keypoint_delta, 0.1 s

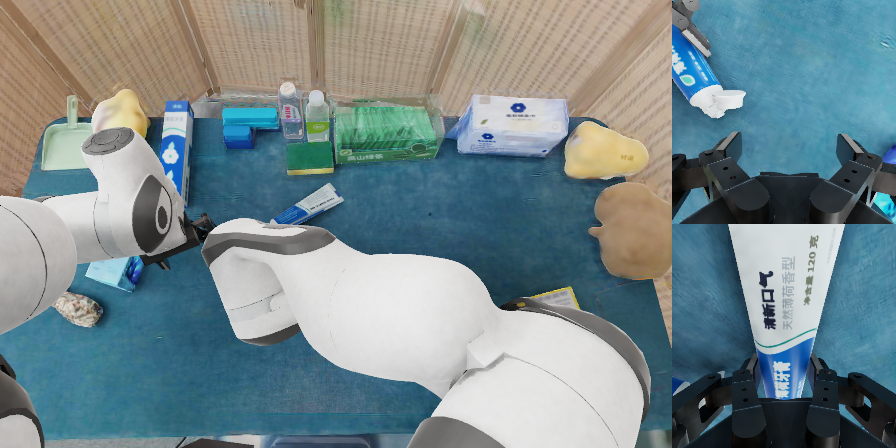R -142 843 201, -44 86 24, -48 0 -88, 41. L -289 801 231, 5 97 -22, -91 -5 -42, 85. Camera 866, 1 94 35, 100 -1 0

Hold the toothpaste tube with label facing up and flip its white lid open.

R500500500481499465519500535 L495486511498500498499501497
